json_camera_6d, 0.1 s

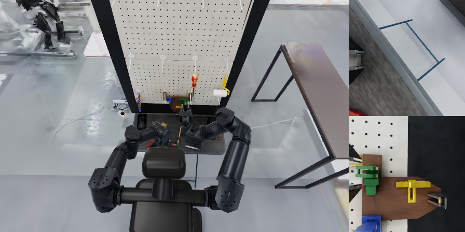R 73 -60 1246, 4 -67 74, -100 -3 2, 31. L -69 224 1476, 10 44 89, -76 -55 35, 16. Camera 1369, 1 -55 -83
{"right": {"position": [0.073, -0.060, 1.246], "rotation": [-0.008, 0.745, 0.667, -0.999, -0.031, 0.023], "gripper": 0.031}, "left": {"position": [-0.069, 0.224, 1.476], "rotation": [-0.642, 0.716, -0.276, -0.760, -0.546, 0.351], "gripper": 0.016}}

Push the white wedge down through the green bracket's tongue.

{"right": {"position": [0.073, -0.059, 1.246], "rotation": [-0.007, 0.746, 0.666, -0.999, -0.030, 0.023], "gripper": 0.030}, "left": {"position": [-0.069, 0.224, 1.476], "rotation": [-0.644, 0.714, -0.275, -0.759, -0.548, 0.353], "gripper": 0.000}}
